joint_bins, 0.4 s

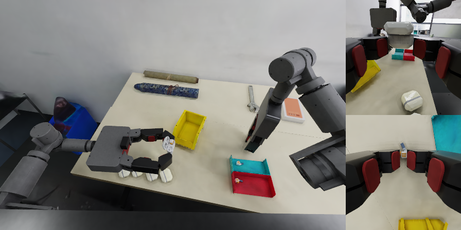R joints 157 -90 56 60 35 -118 -31, 572 -348 751, 1 0 -100, -90 44 0, 15. L joints -103 -87 94 -79 -94 89 86, 451 15 899, -5 -100 -1, -100 5 0, 33. Torso joints 497. Base. Camera 138 0 1439, 67 2 -74, 2 -100 -1

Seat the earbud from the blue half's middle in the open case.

126 128 128 129 127 129 128 0 128 128 128 128 128 128 128 58 128 128 128 128
